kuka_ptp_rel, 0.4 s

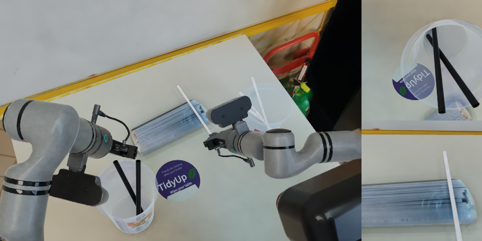R joints 48 113 -133 -88 -171 -77 249, 437 -58 64, 61 5 -79, 8 -100 0, 4. L joints -48 -74 90 87 100 98 1, 398 182 238, 21 -34 -91, 65 75 -13, 20. Camera 7 233 973, 48 -22 -85, -41 -91 0

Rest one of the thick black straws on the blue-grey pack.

R: PTP_REL {A1 0.76, A2 -0.72, A3 -3.39, A4 2.69, A5 0.28, A6 3.23, A7 2.96}
R: GRIP(3.1)
L: PTP_REL {A1 5.66, A2 -3.71, A3 2.59, A4 4.49, A5 3.45, A6 -3.73, A7 0.72}
L: GRIP(19.9)
